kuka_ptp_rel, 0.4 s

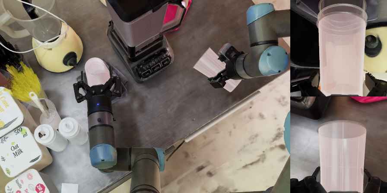R joints 64 -65 98 42 75 319, 521 -332 71, 35 12 -93, 31 -95 0, 75. L joints 56 -44 108 -231 -80 -2, 724 28 148, 89 -39 -23, 40 92 -1, 87. Camera 303 107 1218, 23 -15 -96, -54 -84 0

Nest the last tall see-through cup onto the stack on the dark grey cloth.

R: PTP_REL {A1 0.02, A2 -0.21, A3 -0.28, A4 0.42, A5 0.06, A6 0.01}
R: GRIP(74.6)
L: GRIP(87.6)
